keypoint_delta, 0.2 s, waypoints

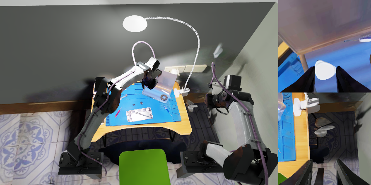R 386 715 438, -2 87 49, 100 1 3, 31. L 98 833 623, 26 92 29, 75 -1 -66, 28. Camera 891, 2 83 56, 100 -3 0

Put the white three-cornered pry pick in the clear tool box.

R500500500504500500496500500 L504501501501496506509496501
